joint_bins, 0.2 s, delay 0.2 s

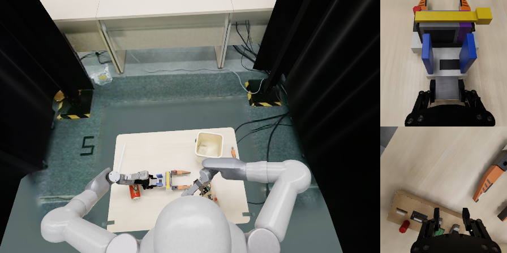R joints 89 35 -113 -112 22 30 53, 275 -48 96, -15 21 -97, 79 61 1, 38. L joints -72 61 120 -79 -49 -23 -46, 351 212 27, 1 -77 -64, -100 -2 1, 36. Camera 48 -8 1299, 46 -1 -89, -6 -100 -2

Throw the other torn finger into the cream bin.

114 122 141 135 143 152 110 138 128 128 128 128 128 128 128 0
